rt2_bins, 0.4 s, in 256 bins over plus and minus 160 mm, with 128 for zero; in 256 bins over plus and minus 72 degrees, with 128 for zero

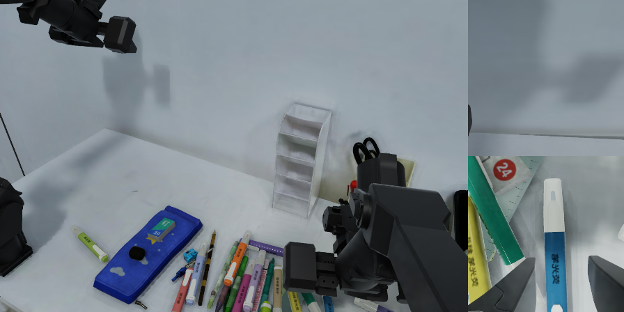R 163 -242 61, 29 22 -93, 40 -91 -9, 25. L 358 311 290, 78 -1 -63, 0 -100 2, 86. Camera -221 -263 536, 74 38 -56, 45 -89 0

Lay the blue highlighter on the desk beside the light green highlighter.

0 132 131 115 128 128 128 179 128 128 128 128 128 128 0
